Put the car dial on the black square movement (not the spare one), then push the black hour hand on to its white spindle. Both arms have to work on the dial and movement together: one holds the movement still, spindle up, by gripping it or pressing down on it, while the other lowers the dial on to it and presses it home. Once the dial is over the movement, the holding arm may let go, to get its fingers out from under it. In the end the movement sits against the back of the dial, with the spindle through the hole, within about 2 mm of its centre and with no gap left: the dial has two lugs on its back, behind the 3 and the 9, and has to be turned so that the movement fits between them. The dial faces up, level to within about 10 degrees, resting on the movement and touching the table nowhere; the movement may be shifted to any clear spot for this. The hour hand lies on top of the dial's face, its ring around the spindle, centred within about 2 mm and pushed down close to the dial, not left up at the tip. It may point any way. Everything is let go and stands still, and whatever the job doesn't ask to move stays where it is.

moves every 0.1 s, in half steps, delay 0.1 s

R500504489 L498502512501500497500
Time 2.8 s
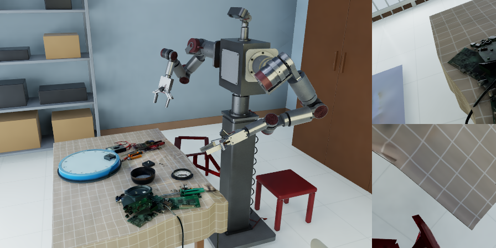C520 R457673806474596488415483549083e500633856 L516655583410532470480532593083e657621631

R497504482 L498512522501500493500
R495502476498500501500 L495512526501500493500
R496502474e483490505 L495512526502500495500
R496504476497500499500e480486510 L497512525502500495500e501502471
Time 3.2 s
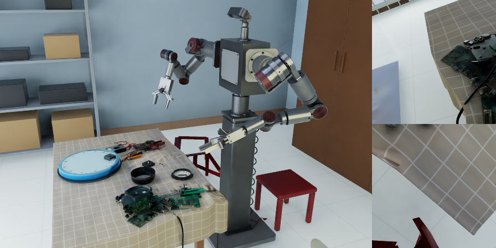C520 R458675800474596487415484549083e498633854 L515656588411535471481530593083e656621629

R493502479 L497512525501500493500e502504458
R495504478 L497512525496504491500
R494502481498500501500e488496498 L496510521501502493500
R496502480e488494503 L496510521
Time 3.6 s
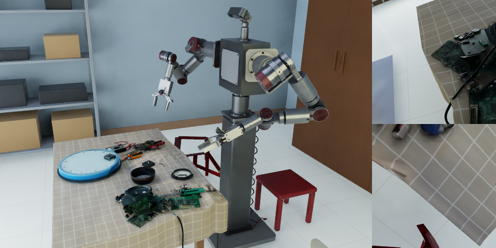C520 R458676795475596486414485548083e495633852 L514658593413540471482529594083e655623625

R495502478498500501500 L497510525502500495500
R495502476 L497512525503500492500e488514461
R496504476 L495512524501500493500e485516454
R496504476498500501500 L494508526498502494500
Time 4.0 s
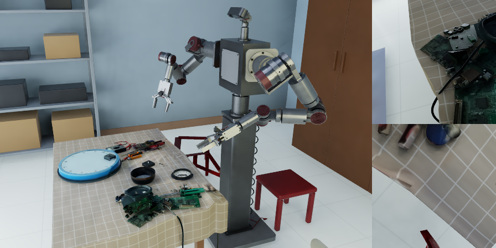C520 R457677792475596485414485548083e493633851 L513659598414543472483527595083e653625622

R495504476e490496496 L495508526501502493500
R495504476498500501500e486496497 L495510526501502493500e479518487
R494500481 L496510521502500495500e482514483
R496502480498502501500 L495508519
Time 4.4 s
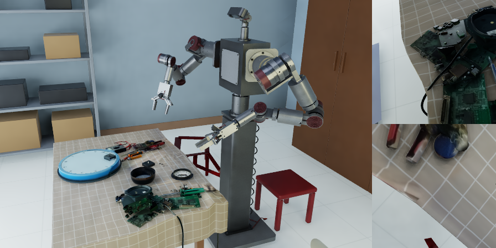C520 R457679786475596484413486548083e492634848 L511661604416547474485526595083e649629619

R495504478 L495508524500500496500
R496504476497500499500 L495510526501500493500
R496504476 L495510526504500494500e472520490
R496504476 L494510526504500494500e470520484
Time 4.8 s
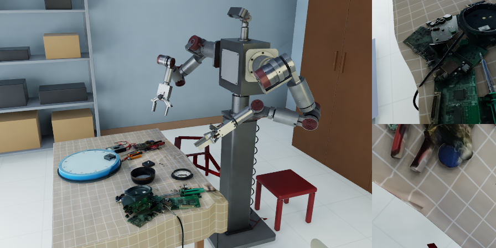C520 R457681781476595483413487548083e491635844 L510662610418551475485524596083e644632621

R496504476498500501500e492498490 L493508525500502494500
R496502476e491498493 L493508525502500495500
R494502481498500501500 L495508519
R493502479 L496508521502500495500e473516492
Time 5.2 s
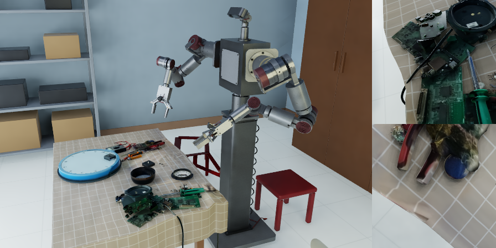C520 R457682776476595482413487548083e490635841 L508663614419554476487524596083e639636621

R495504478498500501500 L495510526501502493500e465520488
R496504476 L492508523500502494500
R497504477497502499500 L493508525502500495500
R496502476 L494510526502500495500
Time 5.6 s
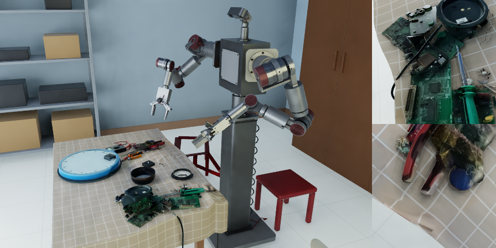C520 R456684770476595480413488548083e489636837 L507665620421558477488522597083e632640621

R496504476498500501500 L495510526502500495500e464516496
R496504474 L495508526502500495500e457518490
R496502480497500499500 L492506518498502494500
R496502480 L493508520500500496500
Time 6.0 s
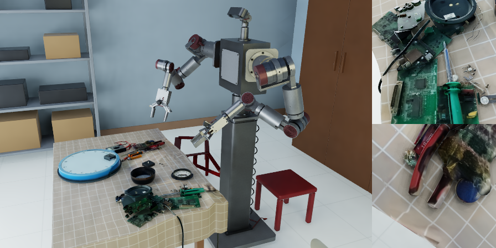C520 R456685765477595479413489548083e489637833 L506666626424561478489521597083e625642623

R495504478 L493508525502500495500
R496504476 L494508526504500494500e457514496
R496502476497500499500 L494508526504500494500e452514488
R496502476 L492506523500502494500
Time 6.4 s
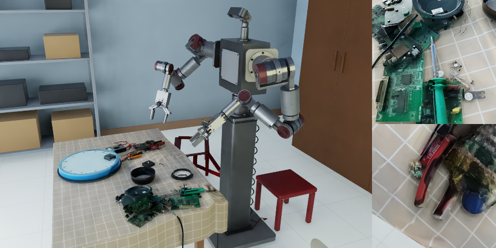C520 R456686760477595478412490547083e489638830 L505668631426564480489518598083e619644625

R495504476498502501500 L493506525
R496504476496500502500 L494508526502500495500e461508501
R496502480 L496508521501502493500e457508490
R496504480 L491504519500502496500
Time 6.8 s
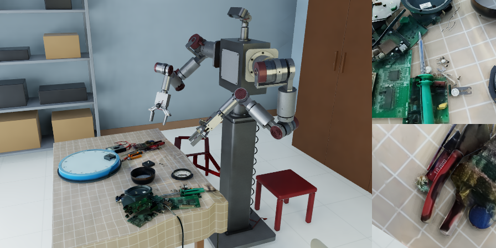C520 R456688754477594476412491547083e489639827 L503669637429568482491517598083e611646626

R495504476 L492508523500500496500
R496504476497502499500 L494510526502500495500e462504503
R496502476 L495508526502500495500e455504495
R496504476 L492506523500502494500
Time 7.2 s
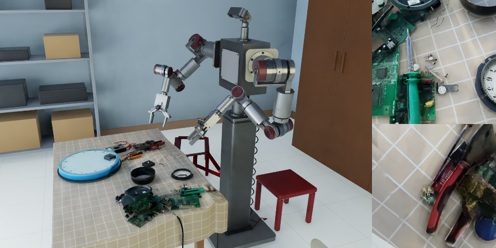C520 R455690749478594475412492547083e490639823 L502670642431570483492515598083e604646627

R496504476497500499500 L493508525502500495500
R496502476 L494508526502500495500e461500501
R496502480 L496508521e455500490
R495502478498500501500 L491504519500502496500
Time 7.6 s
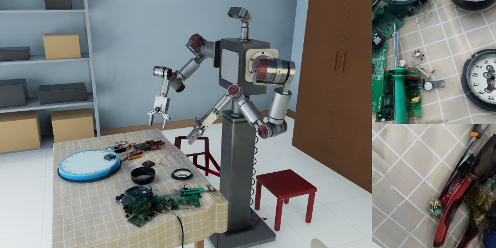C520 R455691744479594474412493547083e490639820 L501672648433573485492514599083e597646629

R495504478 L492506523502502495500
R495504476497500499500 L493508525502500495500
R496502476 L495510524501500493500e455494497
R496504476 L494508526504500494500e446494490
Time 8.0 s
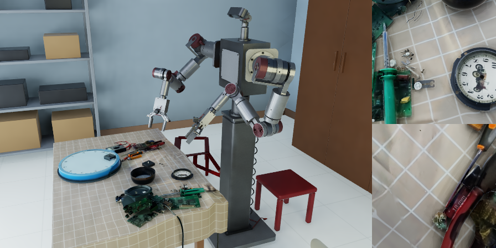C520 R455692739479594473412494546083e490639816 L500674654437577487493511599083e590646630

R496504474498500501500 L489504522500502496500
R496502476496500500500 L493508525500500494500
R496502480 L494506522502500495500
R494504481 L494506522e461492490
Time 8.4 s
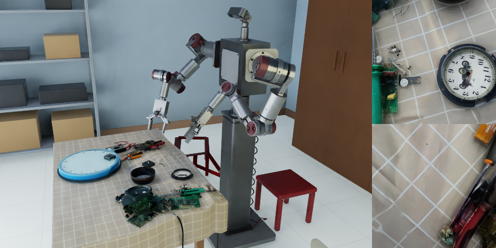C520 R455694734479593471411495546083e490639814 L498674658439578488494511599083e583644631

R495504476 L495508524502500495500e453490487
R496502476 L491508521500502494500
R496502476497500499500 L491506525502502495500
R496504474 L494508526502502495500e466488501
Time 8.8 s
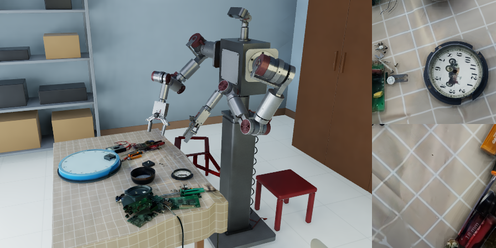C520 R454695728480593470411495546083e490639809 L497676664442581490495509599083e576642631

R496504476497502499500 L494508526502500495500e458486498
R496502476 L492506523500500494500
R494502481498500501500 L493504520502500495500
R495502478 L494506522e471488497
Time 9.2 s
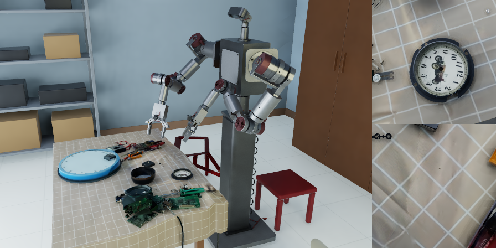C520 R454697723480593469411496546083e491638807 L496677669445583491495508600083e570640632

R495504478497500499500 L495508524502500495500e463484494
R496502476 L489506522500502494500
R496504476 L490506524502502495500
R496504474497502499500 L494508526504502494500
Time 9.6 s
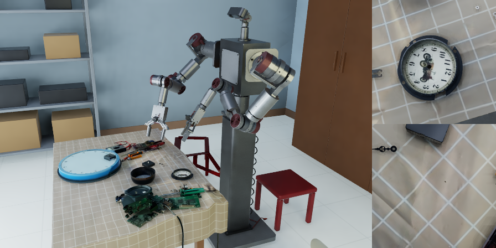C520 R454699718481593468411497545083e491638803 L494679675449585493496506600083e564636633

R496502474 L494508526502500495500e465480499
R495502476497500499500 L494508526502500495500e459476495
R495502478 L491504519
R497502482 L494504518500500496500
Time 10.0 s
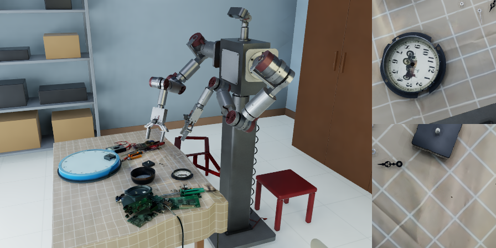C520 R454700713481592467411498545083e491637800 L493680680451587495496504600083e558633634

R497500482 L497506519502500495500e473480498
R496500484498500501500 L495506519e468478491
R496500484 L495506513501502497500
R495500487 L496504510500502496500
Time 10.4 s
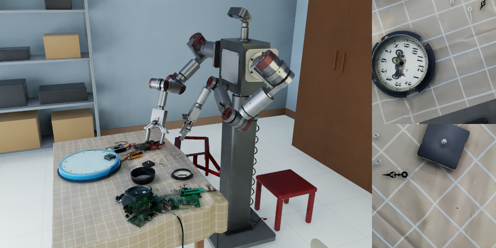C520 R454701709481592466411498545083e491636797 L492681684454589496496502600083e554629634

R495500489497502499500 L496504512
R496500491 L497504514501500497500e474480494
R496500491 L498504512e469476487
R497500493 L493502503499500498500
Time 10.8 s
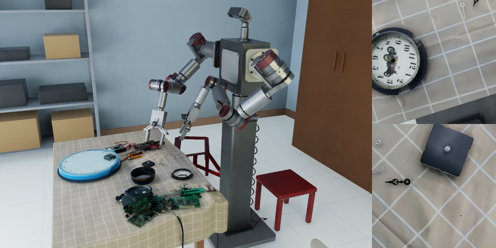C520 R454702706481592465411499545083e492636796 L492681687456590497496502600083e551627635

R495498493 L496502506
R495498493 L499504507501500497500
R495498493 L499504507e478482489
R496498495 L499504507e475478487
